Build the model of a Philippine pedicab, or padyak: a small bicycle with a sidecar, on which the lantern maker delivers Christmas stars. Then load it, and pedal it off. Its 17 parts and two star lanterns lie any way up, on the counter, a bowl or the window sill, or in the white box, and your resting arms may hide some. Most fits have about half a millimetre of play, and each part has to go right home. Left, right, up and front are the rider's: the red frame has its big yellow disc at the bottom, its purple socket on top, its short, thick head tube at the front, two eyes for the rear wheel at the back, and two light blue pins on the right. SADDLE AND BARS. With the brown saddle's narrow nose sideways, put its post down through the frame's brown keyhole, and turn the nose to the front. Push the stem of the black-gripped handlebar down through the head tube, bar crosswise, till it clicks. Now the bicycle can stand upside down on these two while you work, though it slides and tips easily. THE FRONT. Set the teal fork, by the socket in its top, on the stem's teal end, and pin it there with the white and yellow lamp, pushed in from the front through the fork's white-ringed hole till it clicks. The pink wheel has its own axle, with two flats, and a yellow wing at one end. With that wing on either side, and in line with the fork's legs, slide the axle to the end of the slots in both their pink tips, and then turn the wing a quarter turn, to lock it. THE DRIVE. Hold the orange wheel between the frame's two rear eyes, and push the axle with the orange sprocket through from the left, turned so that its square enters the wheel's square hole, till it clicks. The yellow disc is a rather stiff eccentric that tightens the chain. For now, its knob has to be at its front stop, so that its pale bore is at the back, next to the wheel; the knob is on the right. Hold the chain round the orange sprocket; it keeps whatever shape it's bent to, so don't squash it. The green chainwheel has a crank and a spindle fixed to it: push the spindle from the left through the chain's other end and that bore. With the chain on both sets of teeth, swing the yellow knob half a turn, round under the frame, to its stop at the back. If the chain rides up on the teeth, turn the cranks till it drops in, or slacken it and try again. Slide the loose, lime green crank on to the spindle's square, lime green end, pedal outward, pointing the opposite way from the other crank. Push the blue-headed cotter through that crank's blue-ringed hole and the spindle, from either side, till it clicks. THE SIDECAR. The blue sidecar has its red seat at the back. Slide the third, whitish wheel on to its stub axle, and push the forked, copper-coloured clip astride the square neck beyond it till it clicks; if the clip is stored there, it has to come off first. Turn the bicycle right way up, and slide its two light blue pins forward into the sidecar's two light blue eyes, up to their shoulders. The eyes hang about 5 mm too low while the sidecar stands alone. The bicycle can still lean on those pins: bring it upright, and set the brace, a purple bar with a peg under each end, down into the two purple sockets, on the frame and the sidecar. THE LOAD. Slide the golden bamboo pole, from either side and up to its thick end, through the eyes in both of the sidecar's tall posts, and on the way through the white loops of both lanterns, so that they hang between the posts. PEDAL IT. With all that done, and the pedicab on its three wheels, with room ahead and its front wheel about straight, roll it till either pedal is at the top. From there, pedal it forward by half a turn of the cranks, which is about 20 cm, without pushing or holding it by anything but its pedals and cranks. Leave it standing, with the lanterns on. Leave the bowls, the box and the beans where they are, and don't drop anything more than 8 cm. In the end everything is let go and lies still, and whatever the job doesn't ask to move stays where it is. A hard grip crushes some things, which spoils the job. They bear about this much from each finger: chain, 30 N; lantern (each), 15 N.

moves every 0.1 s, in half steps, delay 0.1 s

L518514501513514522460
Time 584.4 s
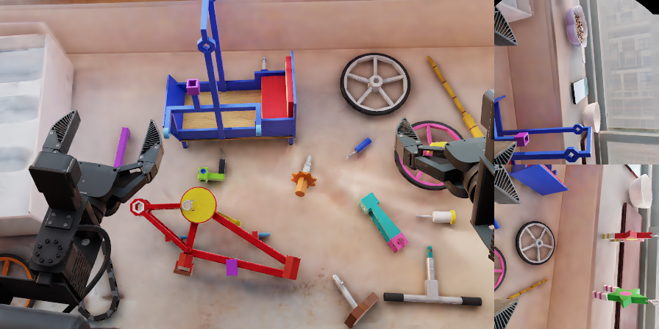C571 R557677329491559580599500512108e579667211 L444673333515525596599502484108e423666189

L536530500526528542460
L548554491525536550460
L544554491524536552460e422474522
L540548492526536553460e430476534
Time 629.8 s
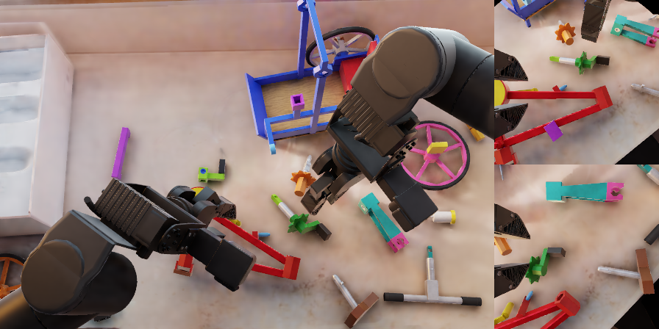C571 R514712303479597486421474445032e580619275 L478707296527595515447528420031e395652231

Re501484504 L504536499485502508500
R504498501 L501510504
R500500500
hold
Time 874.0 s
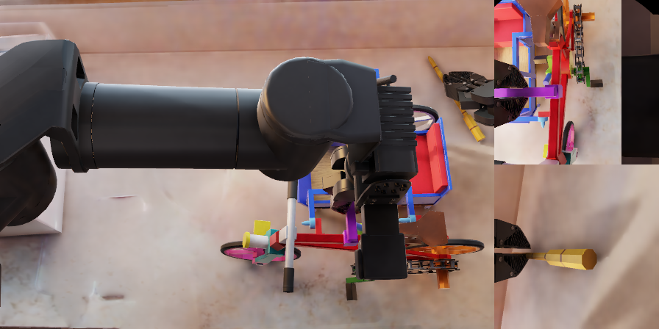C571 R577725365471571565408499460007e599616265 L524683296499600500400499500012e441604286

L500500500500500500509
hold
hold
hold
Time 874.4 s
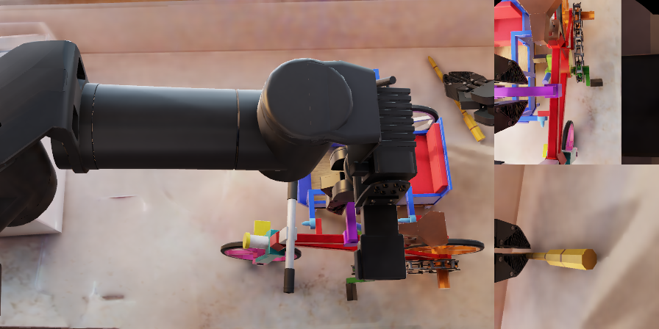C571 R577725365471571565408499460007e599616265 L523683296499600500400499500022e440603286

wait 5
L500462498498500500500
L498422498496500497500
L486418486470492481500
L470434469446486469500
R500478500 L462448472436478466500
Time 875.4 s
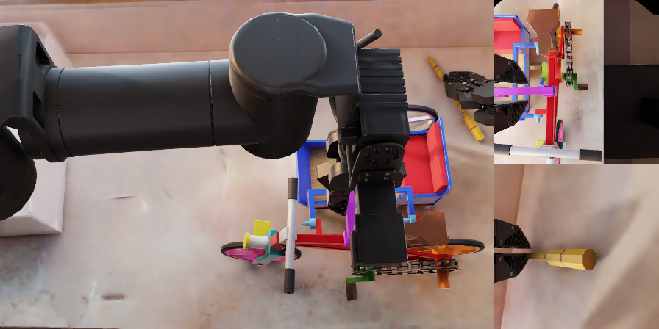C571 R577725365471571565408499460007e600615265 L522669292507598484400507497022e434602285

R500454500 L465452466435478464500
R488426502500500502493 L464456470434474466512
R474412498499502504493 L465456474434472468512
R458396498501502508493 L467456481434468468508
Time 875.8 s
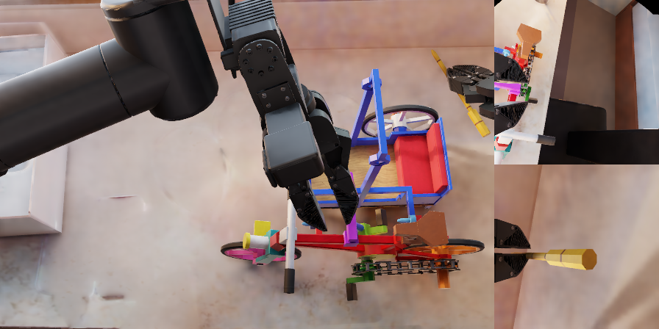C571 R575713364472571564408498461007e605607262 L514656284540570441409526469030e416613279

R446390494500500510493 L466456485434466472500
R440384495500500510493 L467460489433466474500
R438382495500502510493e517432482 L471462493433466476500
R436382492500502510493e513434484 L470468499432464480500
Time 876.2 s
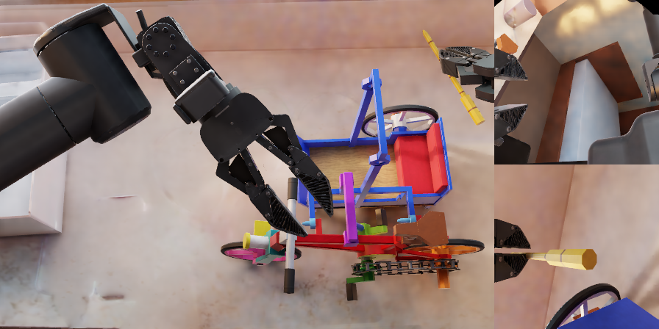C571 R564691361468570564408491463007e610594258 L509646281567525430426520436033e403623269

R439388489499500508493 L471472504434462484500
R437390486499500508493 L474478508433462488500
R431388485499500508493 L476484511431464489500
R428390481499498508493 L480492513431464491500e453524426
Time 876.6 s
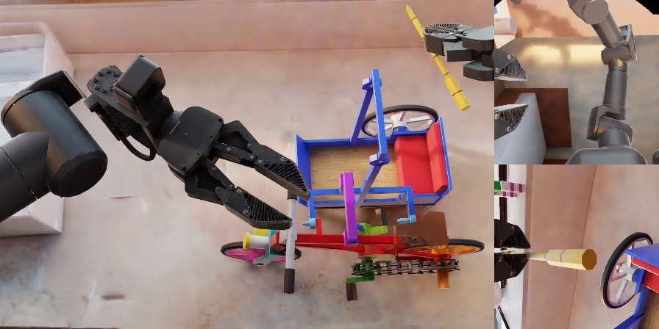C571 R553673358465570562408486464007e612585255 L505639284584490447446494416033e392628258

R428392479499498508493 L483500516432464496500e453518426
R427396475499498508493 L487506518429464499500
R423400472499498508493 L491514519429466501500
R419408463e486450496 L498524514428470505500
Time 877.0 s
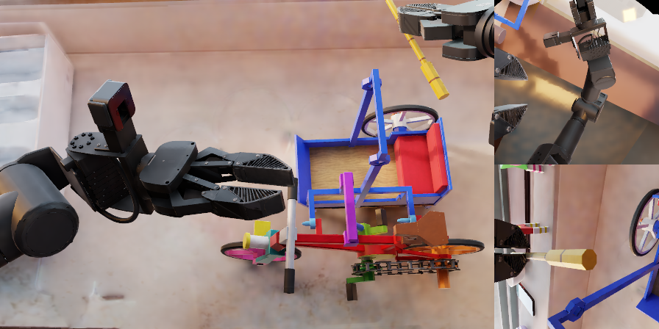C571 R539653353462570561408480465007e612577252 L502638290594469484470451418033e383630245

R414416454500496502493e482448497 L504530511428472507500
R414438440498496498493 L513534508428474509500
R411454432501496494493 L522540503427478511500
R419498419506492487493 L535542497427482513500e494508473
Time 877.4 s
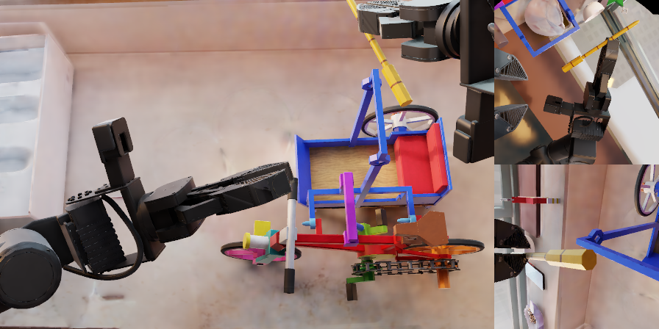C571 R521638341462571560408480465007e609569252 L505645295594479526492410457033e378628236

R432534413509492481493 L544544493427484513500e503518482
R458576415510494477493 L555528498446488508500
R477598424512494476493 L564516506463494504500
R490572448502496486493 L540504504482498501500
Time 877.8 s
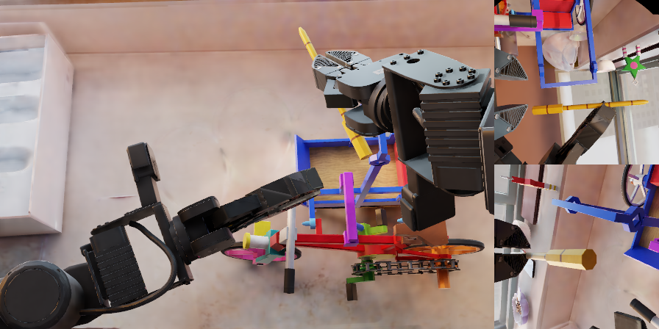C571 R512646328470569565408496462007e606567255 L514653296592500539502400495033e379631234

R492530474496498497493e489496508 L512496498
Re494490501
hold
hold
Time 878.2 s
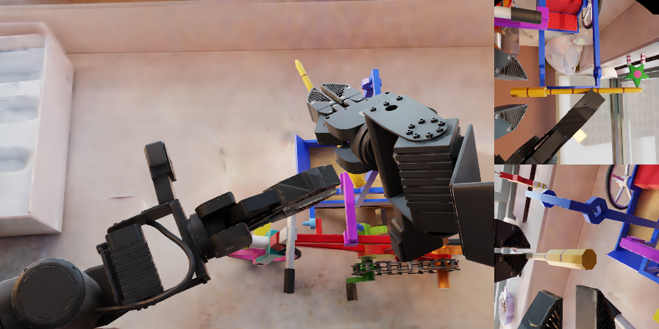C571 R512653323472570565408499461007e604568257 L517653297592502539502400500033e382634237

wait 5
L511502506
L521502509498502500500
L523500510
L511498508
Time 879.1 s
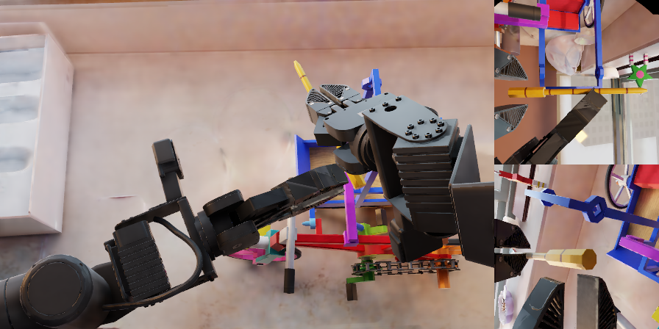C571 R511653323472570565408499461007e604568258 L520653297592502538502400501033e383636238

L509500507
L511502508
L513500508
L513500508
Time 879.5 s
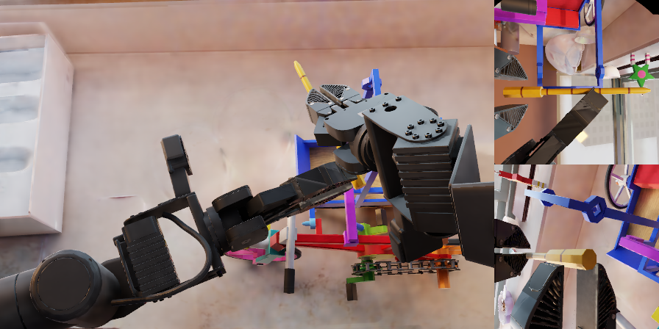C571 R511653323472570565408499461007e604568258 L522653298592502538502400501033e385638240

L513500508
L509500505
L503500505500500498467
L499500504500500498467
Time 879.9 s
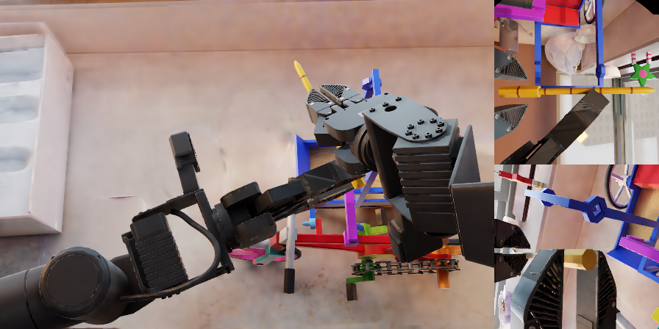C571 R511653323472570565408499461007e604568258 L524653299592502538502400501028e387639241

L500500502500500500477
L502500500500500500487
L502500500500500500487
L500500502500500500487
L500498500
L500498500
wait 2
R500500500500498500520
R500500500500498500520
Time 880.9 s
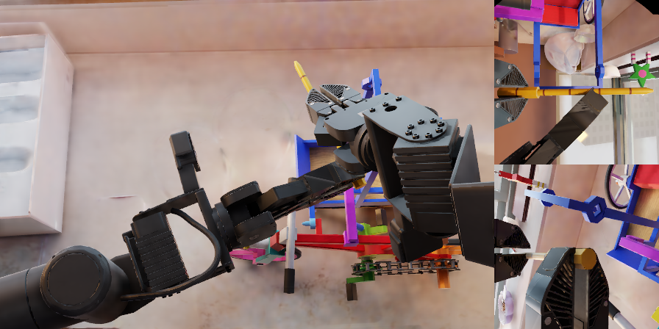C571 R511653323472570565408499461009e604568258 L524653299592502538502400501014e387639241

R502500500500500500516
R504500501500502500507
hold
hold
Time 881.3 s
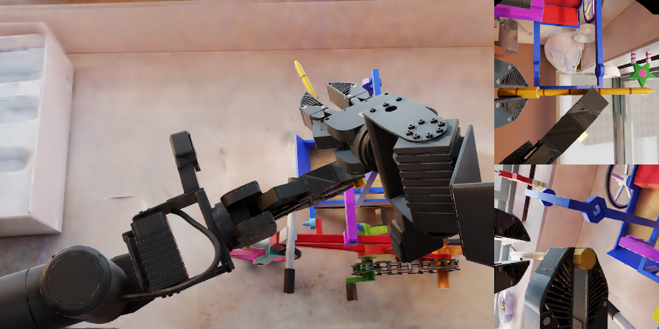C571 R511653323472570565408499461026e605568256 L524653299592502538502400501014e387639241

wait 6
R517472484
R535446469
R563450522508502501507
R586468576512506504507
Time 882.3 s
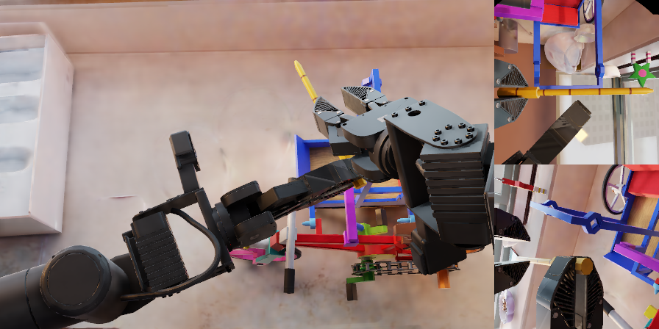C571 R518646321471570566408500460028e610568250 L524653299592502538501400501014e387639241

R603490595508510503505
R603496595508510503500
R603504593510510503500 L512510449499512508490
R603512593508510503500 L522520398498522514490
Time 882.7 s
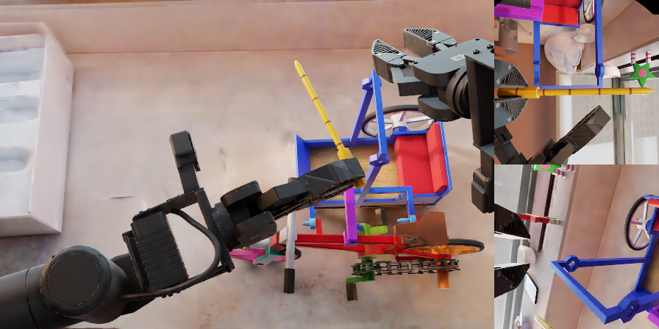C571 R536644338473565571406500465032e616572244 L525653298593503537503400501014e387639241

R604526589506508503500e502510502 L526522372496526516490
R604530589508508501500e497508510 L524524372496526516490
R602538586508508501500 L526522372496528516490
R598544586506508501500 L528526373495530517490e510520489
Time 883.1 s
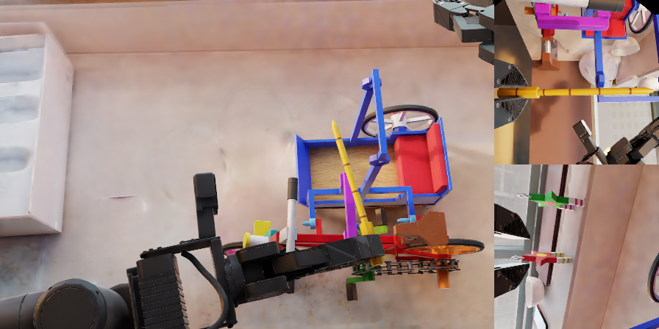C571 R558649360475558577405499470032e616576245 L530659270597517517517401502014e386638240

R598556584506508501500 L527522427496528516490e521518511
R595560583506508501500 L525514484496524512490
R564564570502506500500 L512508514501512508490
R533558564 L504502511
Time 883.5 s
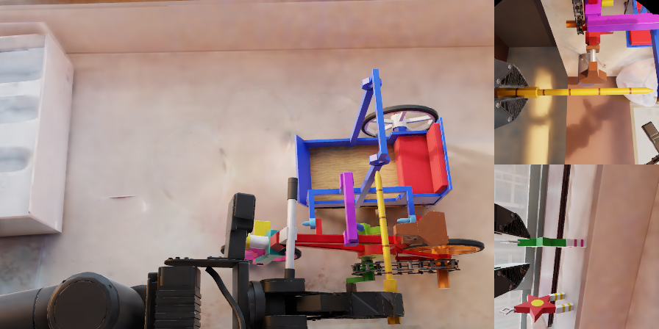C571 R575657375478555581403499475032e614580251 L534662261597526501526403501014e388640242

R507532535
R500512510
R496500501
R495498503
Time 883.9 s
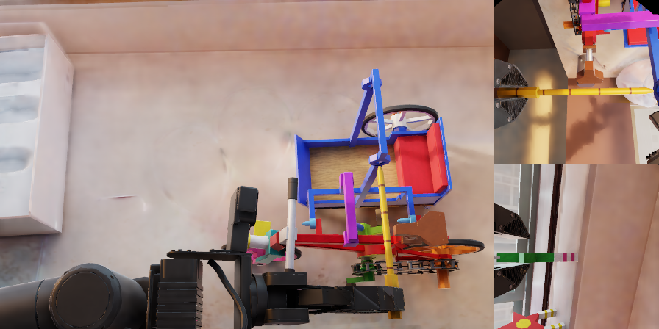C571 R578663381479555581403499475032e610583257 L534663262596526500526404501014e389640243

R495498503
hold
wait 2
R497504508 L500500502
R494510515 L499500506
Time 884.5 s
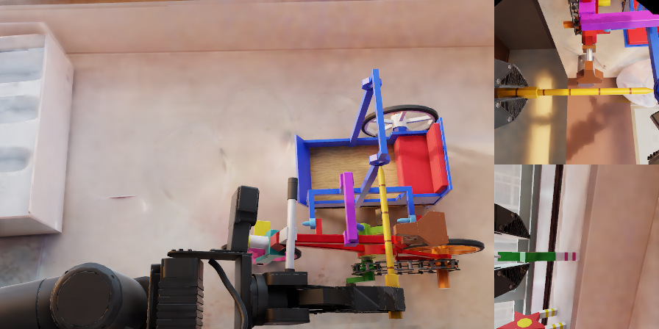C571 R577663381479555581403499475032e609583258 L534663262596526500526404501014e389640243

R493512517 L498500512
R494512513 L500500514
R496510512 L500498514
R496510512 L500498514
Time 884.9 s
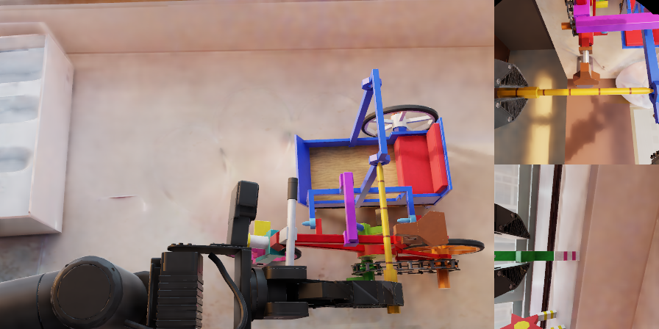C571 R576665384479555581403499475032e607585261 L534663263596527500527404501014e389640244

R498510512 L500498516
R498510512 L500498516
R499506508 L500498514
R497504504 L501498508
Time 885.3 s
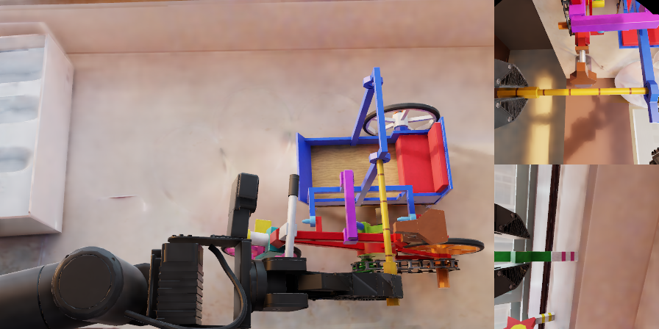C571 R576667387479555581403499475032e605586263 L534663265596526500526404501014e390639245

R500502500 L499500506
L499500504
L499500504
L499500504
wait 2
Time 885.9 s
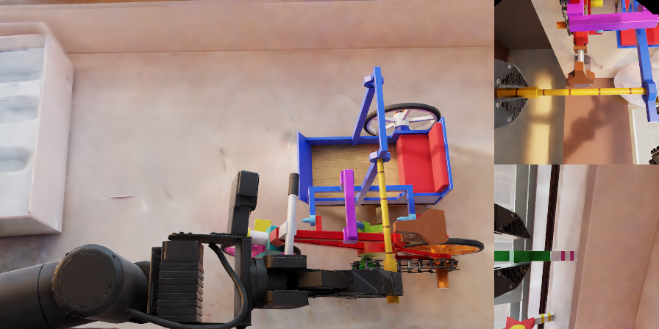C571 R575667387479555581403499475032e604586263 L534663266596526500526404501014e390639245

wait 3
R500500500502500500495
R500500500502502500495
R500502498500502500492
R500500500500500500492
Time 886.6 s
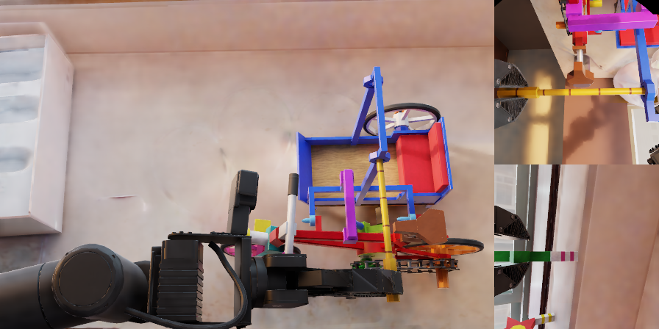C571 R575667387479554581403499475029e605586263 L534663266596526500526404501014e390639245

R500500500500500500492
R500498502500500500492
R500498502500500500494
hold
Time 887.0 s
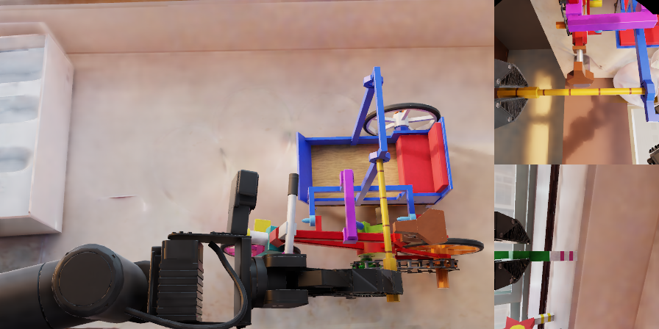C571 R576667387479555581403499475018e605586263 L534663266596526500526404501014e390639245

hold
hold
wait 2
R500500500500500500495
R500500500500500500495
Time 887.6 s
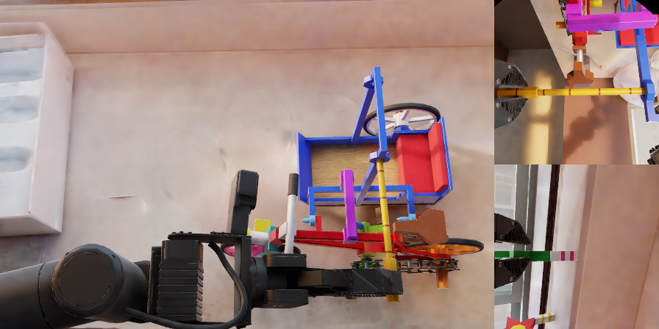C571 R575667387479555581403499475017e605586263 L534663266596526500526404501014e390639245

R500500500500500500493
R500500500500500500495
hold
hold
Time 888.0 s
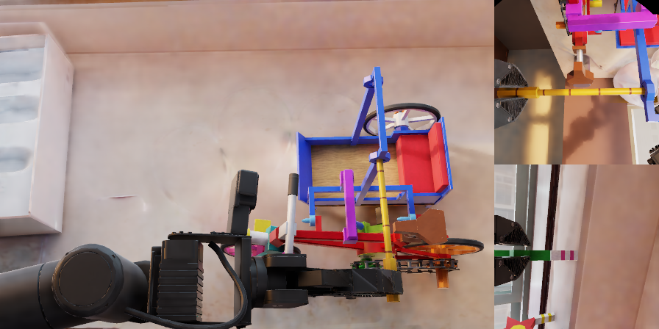C571 R575667387479555581403499475014e605586263 L534663266596526500526404501014e390639245

R500500500500500500506
hold
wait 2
R497464491500496500500 L498500502
R496428485500492500500 L497498504500504500490
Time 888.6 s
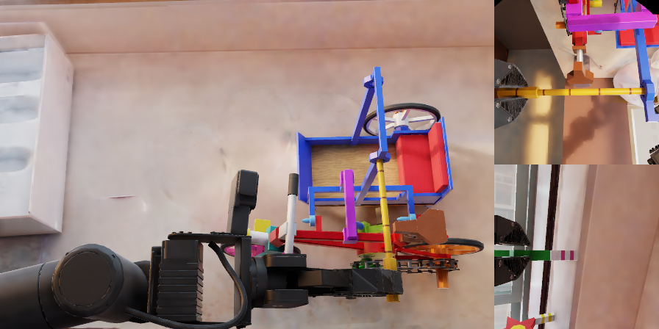C571 R575666386478555580403499474014e606585261 L534663266597526500526403501014e390639246

R483438441502470500500 L497500506
R468472392502446498500 L498500510
R474506368498442500500 L501498504
R471506374498442502500
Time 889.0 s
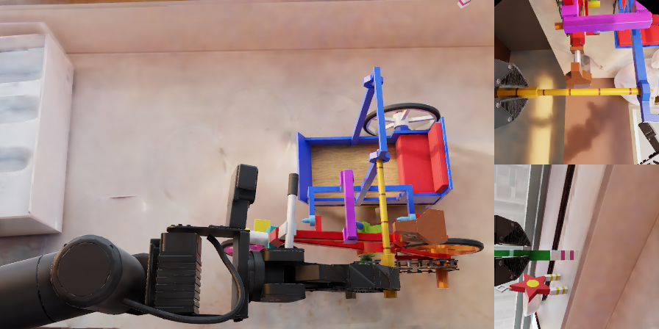C571 R569658371456555571415500448014e613580253 L534663268596526499526404500014e390639246

R468516376500442500500e527500458
R470524378500442500500e519504470
R470540376498442500500
R470544380498444500500
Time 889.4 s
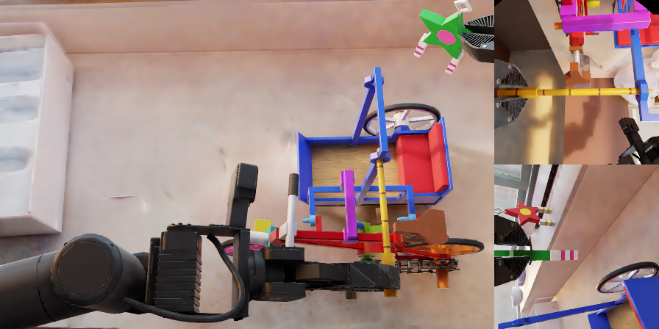C571 R561661344429555544447500415014e618582244 L534663268596526499526404500014e390639246

R472558380498446500500
R473562385498446500500
R467566396496454499500
R457560412498460500500
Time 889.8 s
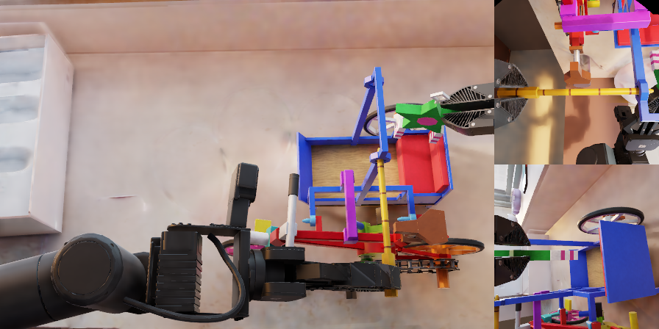C571 R554671320418555512485500401014e619586245 L534663268596526499526404500014e390639247

R445534449498476500500
R438514484498494500500
R430502497
R430500497e475482531
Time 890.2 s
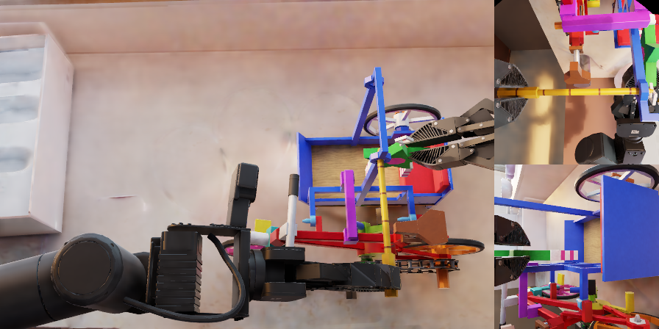C571 R543677312417556501498499400014e616588251 L534663268596526499526404500014e390639247

R458498498e483484522
R489500494
R503502496
R500502498
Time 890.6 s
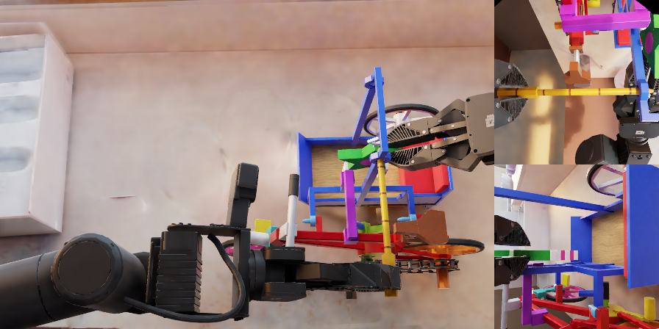C571 R536677311417556500499499400014e613586254 L534663268596526498526404500014e390639247

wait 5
R504500499 L499500504
R506498499 L499500508
R504498501 L500500512
L502500516
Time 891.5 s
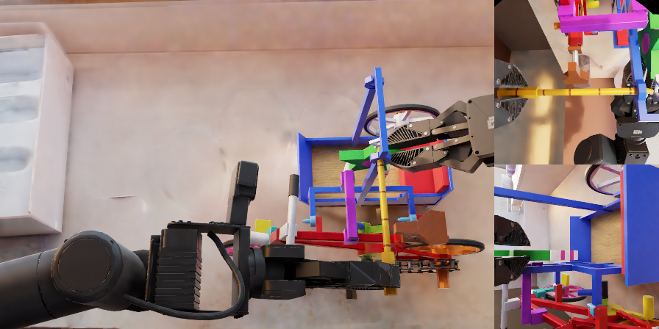C571 R536677311417555500499499400014e613586254 L534663268596526498526404500014e390638247

L501500518
L499500520
L500500524
L500500528
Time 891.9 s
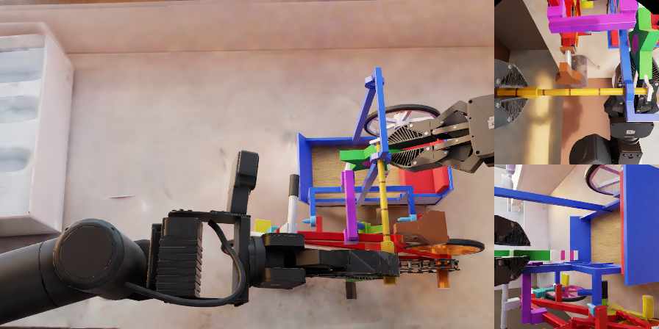C571 R537677311417556500499499400014e613586254 L534663272596526498526404500014e391638249

L499498530
L500500528
L500500526
L501500522
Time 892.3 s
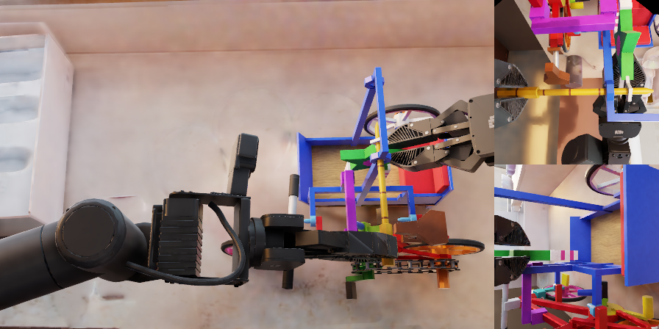C571 R537677311417556500499499400014e613586254 L534663277596526498526404500014e393638251

L501500520
L500500512
L498500510
L500498512
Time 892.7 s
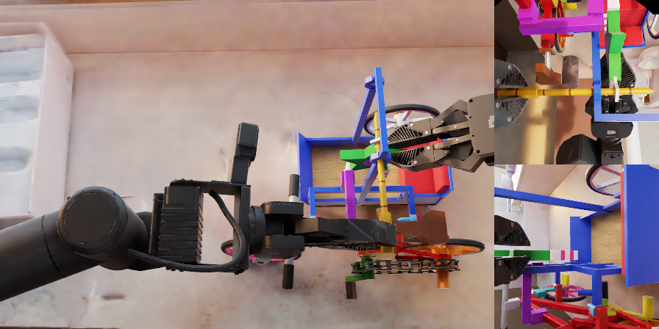C571 R537677311417556500499499400014e613586254 L534663280596526498526404500014e394637253

L500500516
L500500514
L500500510
L499500504
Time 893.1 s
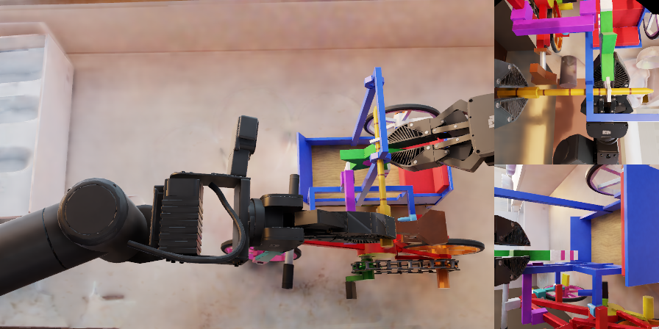C571 R537677311417556500499499400014e613586254 L534663283596527498527404500014e394637253

hold
hold
R500502500500500500514
R500502500500500500509
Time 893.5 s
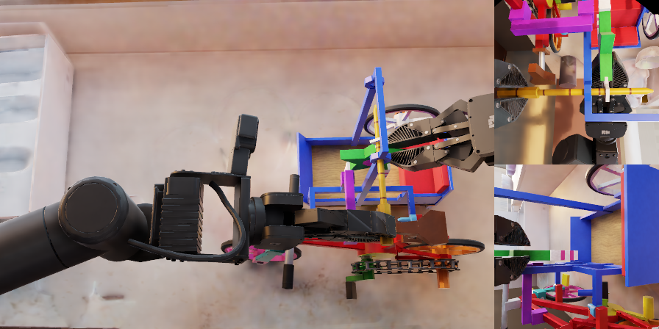C571 R537677311417556500499499400015e613586254 L534663283596526498526404500014e394637254

R500502498500500500506
hold
hold
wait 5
R533478499
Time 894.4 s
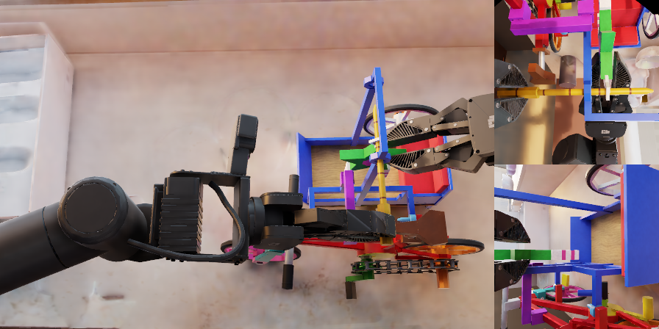C571 R537677311417556500499499400022e614585253 L534663283596526498526404500014e394637253

R563458499
R573444527500514498511
R567440551499528496511
R538438581495550493508
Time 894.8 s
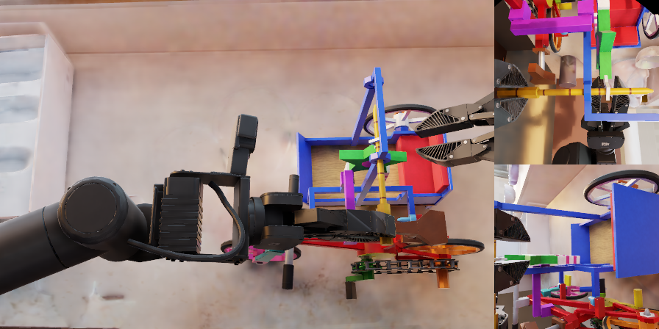C571 R548670314418556505492497400027e617582247 L534663283596526498526404500014e394637253

R516440606493566491500
R492442608496568489500
R480450606494570489500
R462458601491568491500
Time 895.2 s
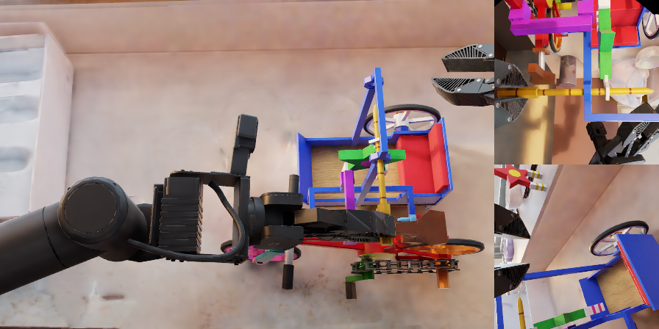C571 R552660336434563540444494417032e616573243 L534663283596526498526404500014e394637253

R455468606494566489500e425438567
R449486610492566489500e404450588
R452498618490566488500
R453510622491562491500
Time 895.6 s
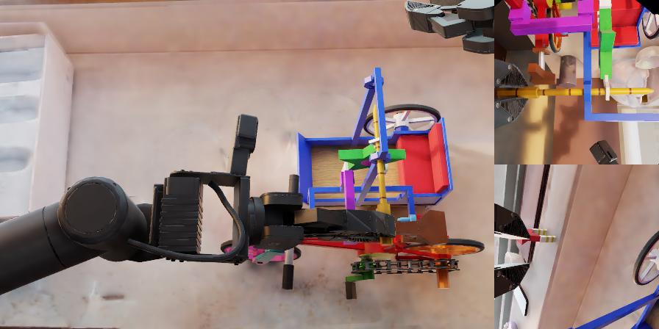C571 R546655360468570563409495459032e601564256 L534663283596526498526404500014e394637253

R456518627493558491500
R466534602495538493500
R474544579497520495500
R494534540498510498500
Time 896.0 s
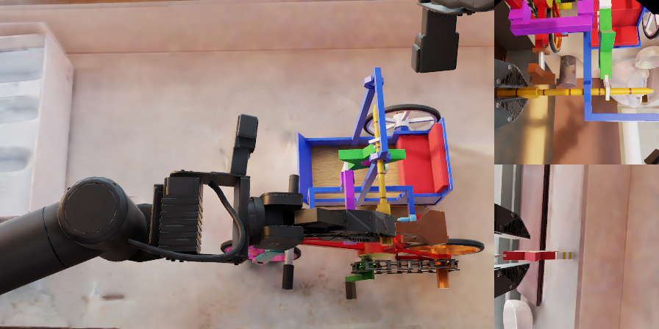C571 R539659383495574567400499494032e579568274 L534663283596526498526404500014e394637253

R494512511
hold
R498496502
R498496502
